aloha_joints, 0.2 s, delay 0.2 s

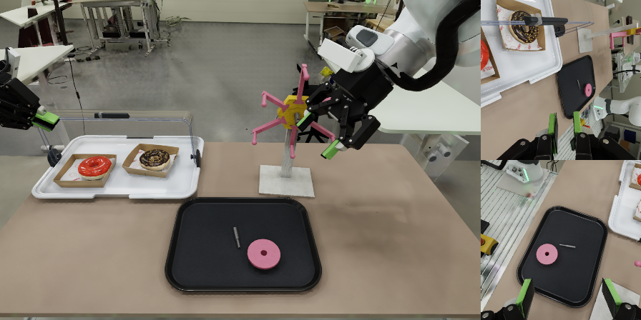R joints 12 -20 3 -128 43 104 -109, 389 -134 275, -18 62 -76, 93 36 8, 88. L joints -7 -3 36 -116 -48 86 46, 492 431 254, 3 -82 -58, -12 -57 81, 23. Camera -56 14 581, 79 -2 -62, -1 -100 2
[-0.122, -0.051, 0.623, -2.019, -0.840, 1.503, 0.802, 0.27, 0.207, -0.352, 0.060, -2.236, 0.754, 1.807, -1.900, 1.00]

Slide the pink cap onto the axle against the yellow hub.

[-0.122, -0.051, 0.623, -2.019, -0.840, 1.503, 0.802, 0.27, 0.302, -0.274, 0.219, -2.331, 0.624, 2.002, -1.946, 1.00]
